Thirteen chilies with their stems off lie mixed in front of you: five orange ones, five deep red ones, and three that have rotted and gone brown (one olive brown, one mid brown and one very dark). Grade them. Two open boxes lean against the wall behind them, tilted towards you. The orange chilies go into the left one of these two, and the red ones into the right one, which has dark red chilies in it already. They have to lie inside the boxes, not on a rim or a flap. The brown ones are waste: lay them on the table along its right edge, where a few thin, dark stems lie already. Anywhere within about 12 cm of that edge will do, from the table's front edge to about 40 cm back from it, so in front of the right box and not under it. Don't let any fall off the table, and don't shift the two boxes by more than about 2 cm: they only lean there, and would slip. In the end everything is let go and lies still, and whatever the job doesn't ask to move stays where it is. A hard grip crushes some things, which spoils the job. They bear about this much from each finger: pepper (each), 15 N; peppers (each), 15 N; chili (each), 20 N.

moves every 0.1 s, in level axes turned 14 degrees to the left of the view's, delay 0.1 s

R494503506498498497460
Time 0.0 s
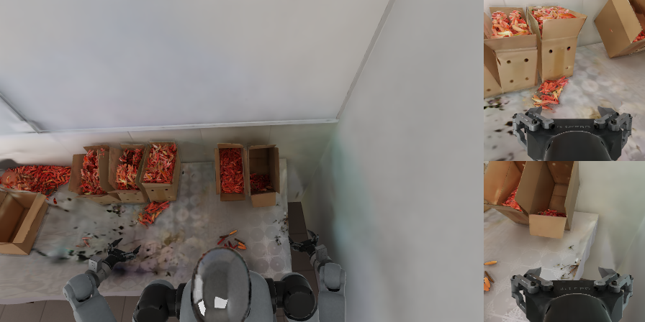C561 R603648280489555583599501513102e570607144 L406646324541560568586499449102e403618191

R487506512496496495460
R471509525489489488460
R460514533482484481460e687411557
R448512534478476479466e719359631
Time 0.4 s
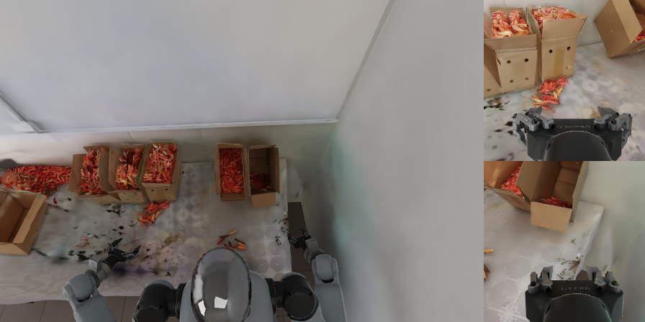C561 R599650287490564576598491520054e586603150 L406646324541560568586499449102e403618191

R445527525469471475479e691299734
R442534520463464471492e621286790
R449541515458460464500e542296808
R452543516457455461500e474320801
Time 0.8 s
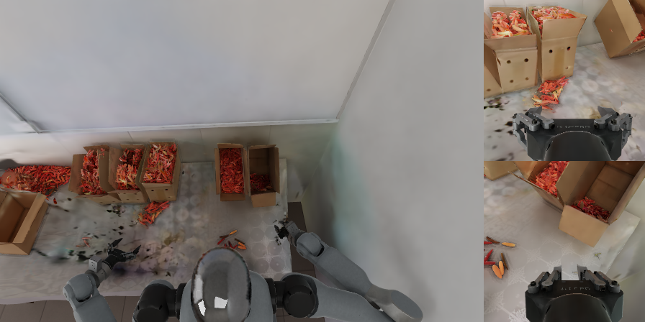C561 R583649299480577560588486546027e634567187 L406646324541560568586499449102e403618191

R443541521458449463500e416352783
R430537527462443468500e375389750
R419534530465440474500e347425710
R410533531474439480500e341459664
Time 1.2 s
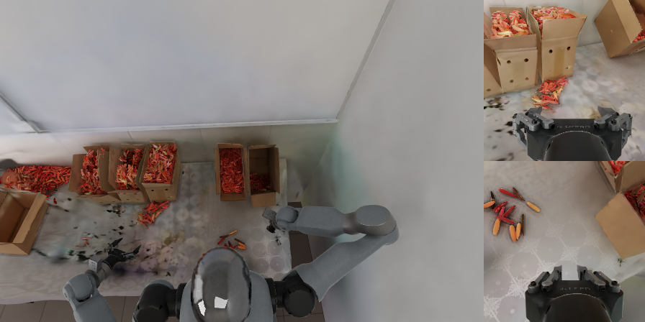C561 R570658307488598515548493587027e622530255 L406646324541560568586499449102e403618191

R408533530483441487500e354490619
R416534522491450493500e389514575
R435531516499466497500
R460522508500481499500
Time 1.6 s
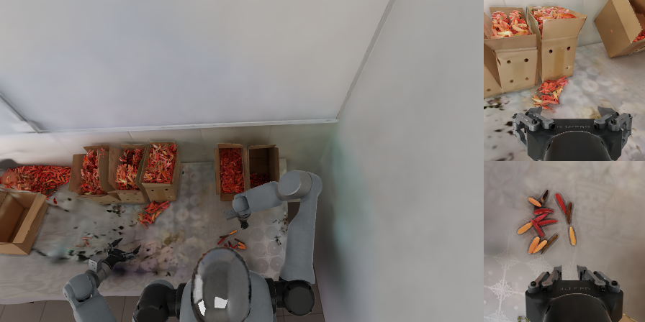C561 R539669320497600495485504599027e584526291 L406646324541560568586499449102e403618191

R470515503500489500500e487524512
R488507503500496500500e504517505
R494503499
hold
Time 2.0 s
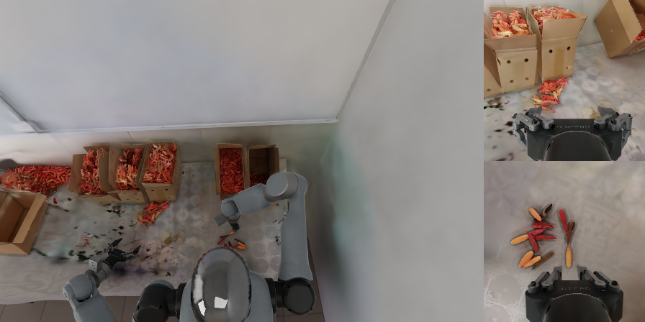C561 R528674322498600495471505596027e576533296 L406646324541560568586499449102e403618191

hold
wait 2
R499503499
R498505498
R498505498
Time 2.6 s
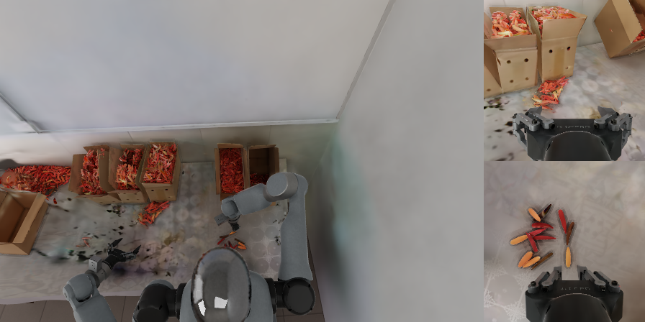C561 R528675321498600494472505596027e577534296 L406646324541560568586499449102e403618191

R498505499e509512501
R498506500e510514501
R497505498
R498505499
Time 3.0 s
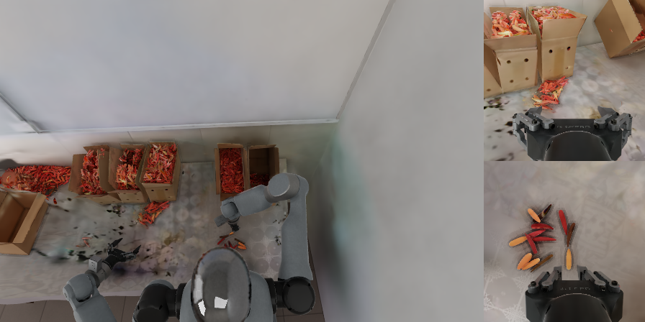C561 R527677321498600495471505596027e578538297 L406646324541560568586499449102e403618191

R499506500
R499506500
R499506500e504510501
R500507500e505511501
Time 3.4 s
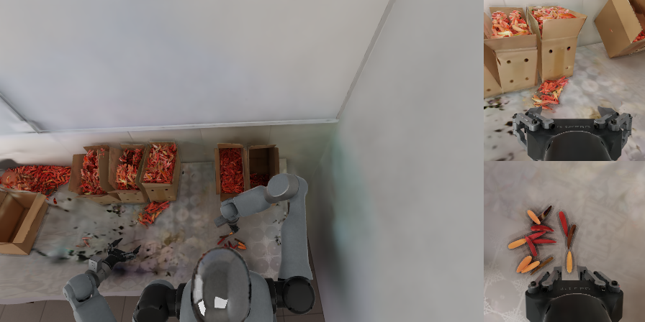C561 R527679321498600495471505596027e578540297 L406646324541560568586499449102e403618191

R499507498
R499506500
R499506501
R499507501
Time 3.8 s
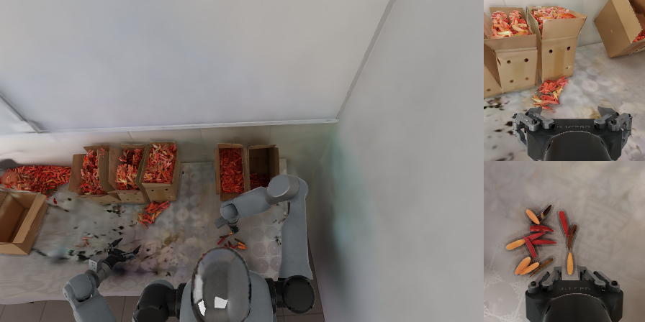C561 R527681320498600494472505596027e579543298 L406646324541560568586499449102e403618191

R500505500
R501505500e504507500
R500506501e504509500
R499507499
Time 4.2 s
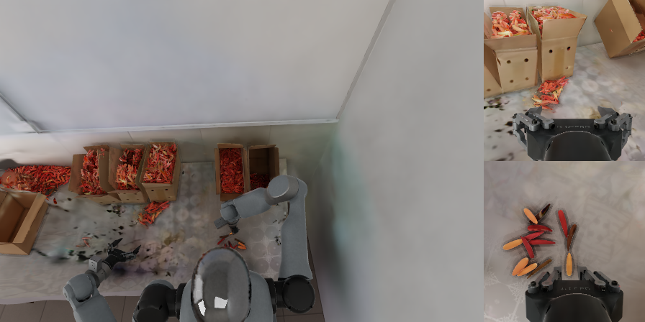C561 R527683321498600495471504596027e580545298 L406646324541560568586499449102e403618191

R500505500
R500505500
R500506500
R500505500
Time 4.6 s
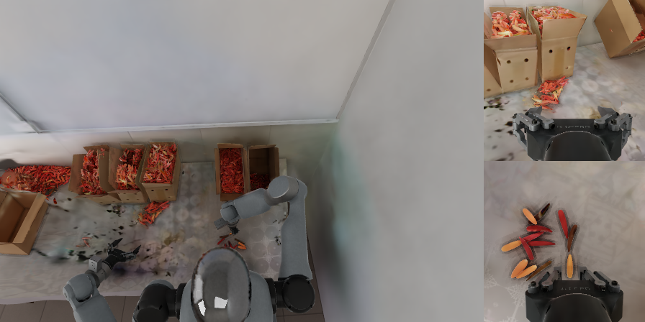C561 R527686320498600494472505596027e580548298 L406646324541560568586499449102e403618191

R500505500
R500506501
R500506500
R500500500
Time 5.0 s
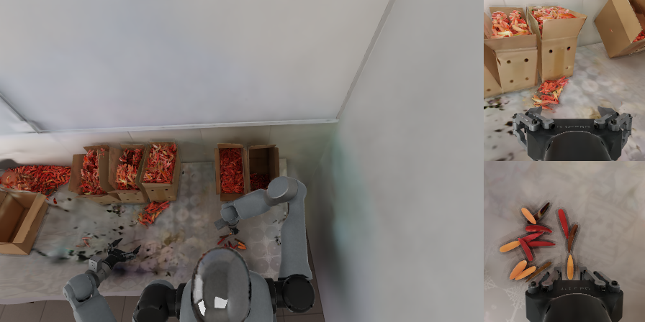C561 R527687321498600494472505596026e580549299 L406646324541560568586499449102e403618191

hold
R500500500
R500499500
R500498499
R500498499
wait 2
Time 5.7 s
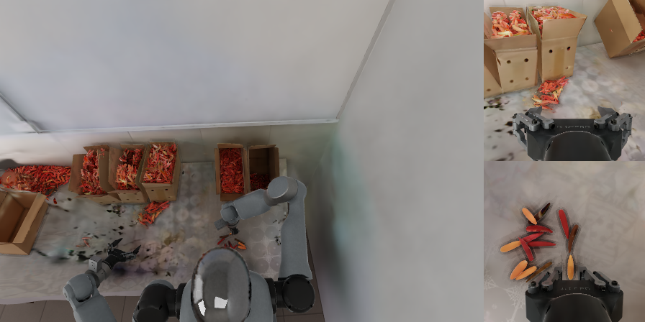C561 R527687320498600494471505596025e580549299 L406646324541560568586499449102e403618191

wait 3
R500499500500500500483
R500499500500500500483
R500500500500500500488
hold
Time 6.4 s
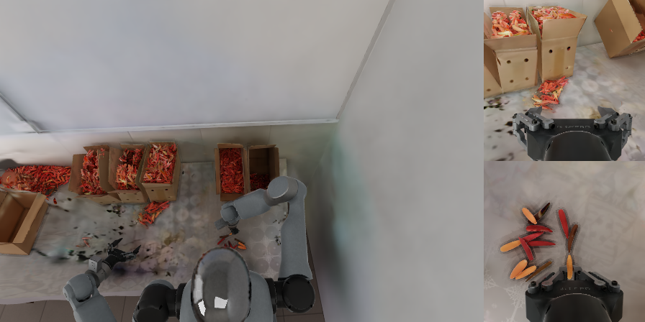C561 R527686320498600495471505596009e580548299 L406646324541560568586499449102e403618191

hold
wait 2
R501492502
R501484504
R501465509
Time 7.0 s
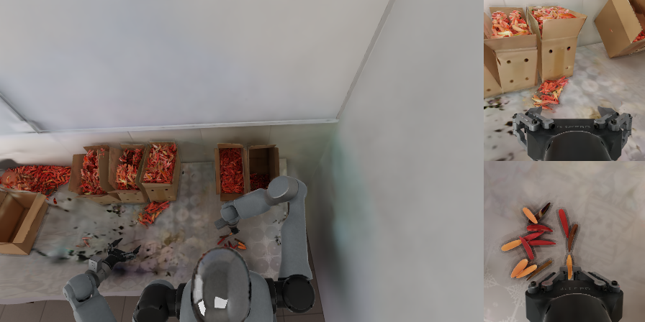C561 R527684321499600495471505596008e581544298 L406646324541560568586499449102e403618191

R500450511501500500500
R499452512503500501500e512467488
R500462508504500501500e512475489
R501481502
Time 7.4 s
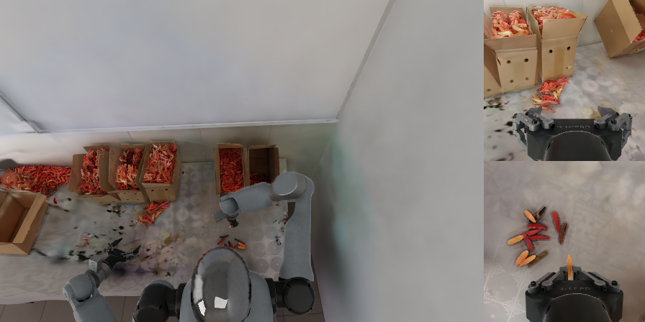C561 R528666325498600498472502596008e583535295 L406646324541560568586499449102e403618191

R499493500
hold
hold
hold
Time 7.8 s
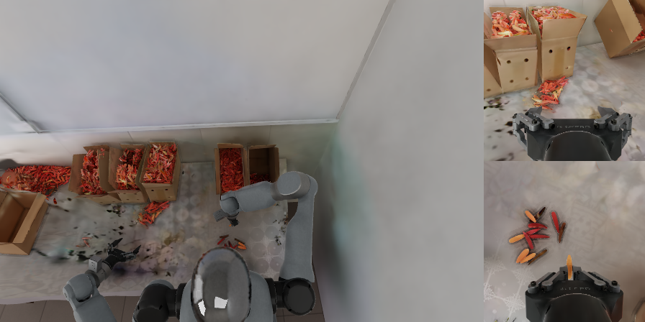C561 R527664325498600498472501596008e585531293 L406646324541560568586499449102e403618191

hold
R500487502501500500500
R500473505502500501500
R501449514507500502500
R503433520510500502500
R505431532511499502500e509452469
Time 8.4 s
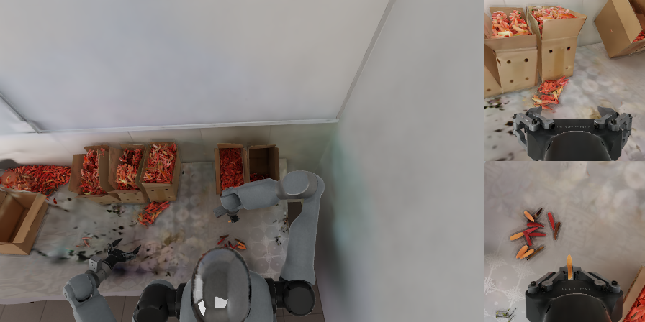C561 R528650328496600504472495596008e588523288 L406646324541560568586499449102e403618191

R507437542511499503500e504459471
R514459558512501502500
R518477570512501502500
R519504571510501502500
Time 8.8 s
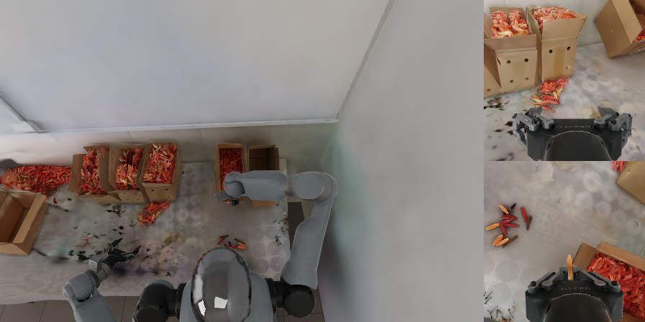C561 R531628346492598520471479593008e590511280 L406646324541560568586499449102e403618191

R519521571509502502500
R517539560505501501500
R514544552503501500500e496549527
R509536535e500542519
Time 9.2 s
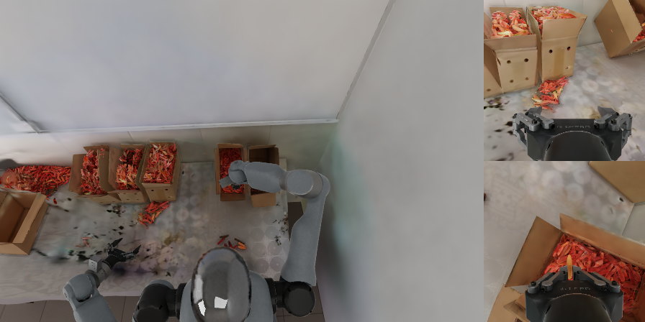C561 R538638371490595530472468591008e589521287 L406646324541560568586499449102e403618191

R503526519
R500511510501500501511
R501503505501500500511
R501500502500500500508
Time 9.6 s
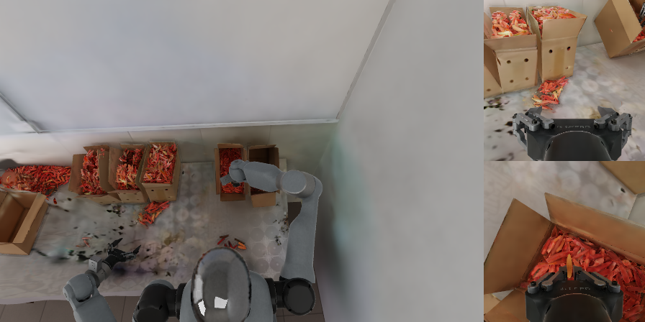C561 R539647378490595531473468591014e588532292 L406646324541560568586499449102e403618191

R501500502e504506500
Re505506500
hold
hold
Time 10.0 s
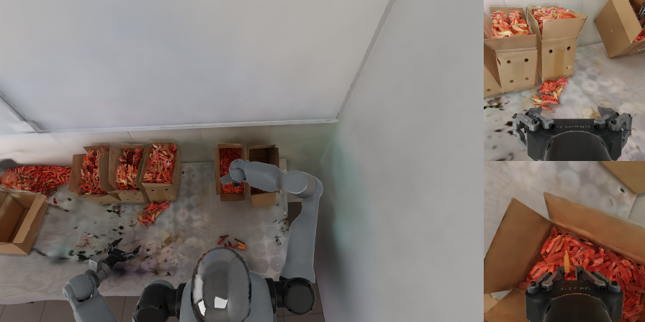C561 R539647379490595531473468591018e589533292 L406646324541560568586499449102e403618191

hold
hold
hold
hold
hold
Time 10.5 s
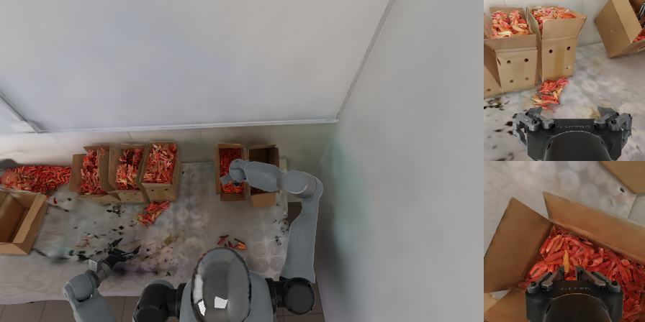C561 R540647379490595531473468591018e590532291 L406646324541560568586499449102e403618191

hold
R498490492
R497481483
R490464466
R485455452499499500500
R476460442497497499500
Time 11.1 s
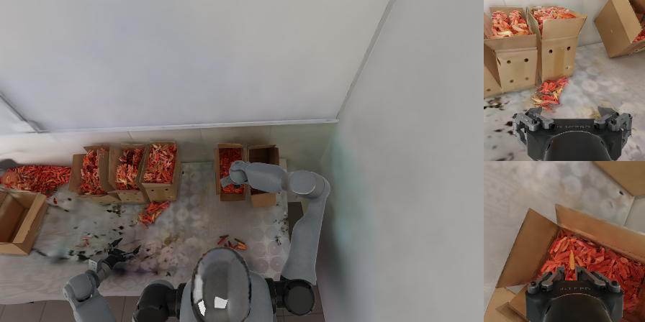C561 R537634367491595531474468591018e593525286 L406646324541560568586499449102e403618191

R473472436494496498500
R470495432492490496500
R470510434492485494500
R471527434491481493500
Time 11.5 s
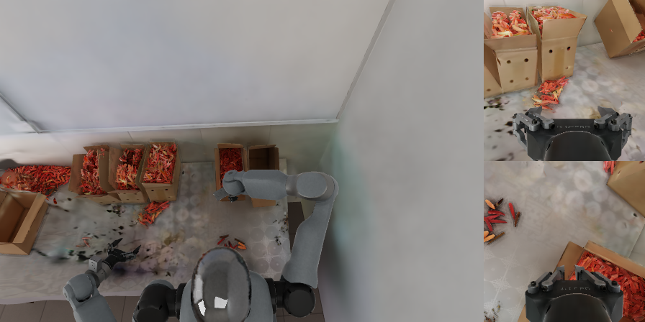C561 R526630342493598520462479590018e591516282 L406646324541560568586499449102e403618191

R473535439491479493500
R476543441490477494500
R478547442490476494500
R481550445491478495500
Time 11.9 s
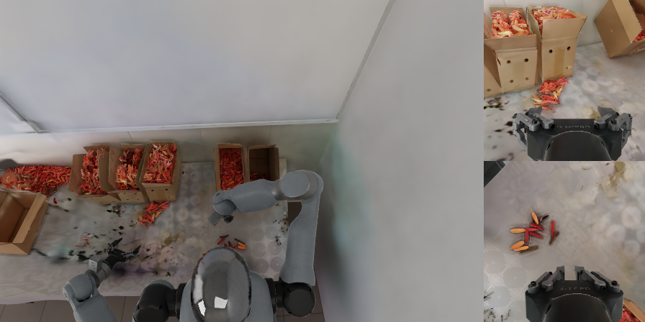C561 R515644324497600508437492577018e582518288 L406646324541560568586499449102e403618191

R481552446491478496500e478542525
R484552450492481497500e487554524
R483552451493485499500
R488538466496490500500
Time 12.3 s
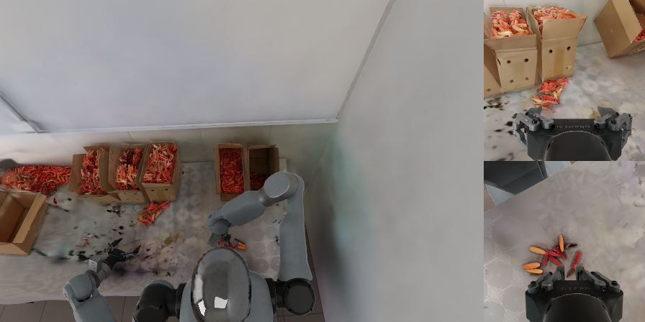C561 R507665305502600498417503556018e573533297 L406646324541560568586499449102e403618191

R493526477497495500500e503540507
R497512491e505523503
R497504494
hold
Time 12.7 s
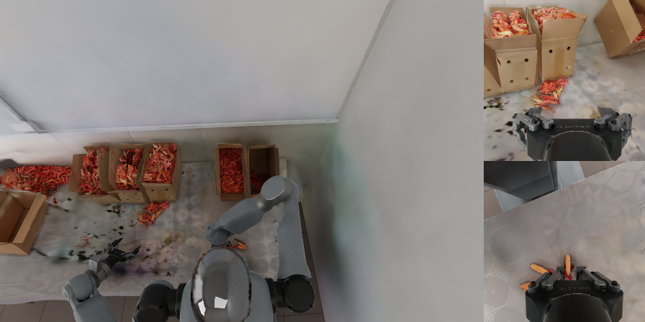C561 R504674297502600495413505550018e573548300 L406646324541560568586499449102e403618191

hold
hold
R501510499
R502521498500498500500
R502528497e503530502
